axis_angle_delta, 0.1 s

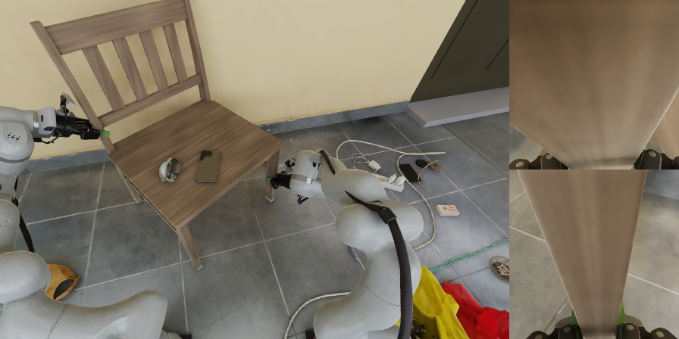R 695 -125 187, 63 59 -50, 68 -73 -2, 30. L 678 564 506, 53 -64 -56, -75 -66 4, 56. Camera -103 10 1146, 66 -4 -75, -3 -100 2

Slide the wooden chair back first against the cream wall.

right position: -0.9 2.7 0.7; rotation: 0.18 -0.45 0.88 2.4; gripper: 0.0
left position: 2.2 3.2 0.9; rotation: -0.06 -0.78 0.62 4.1; gripper: 1.5
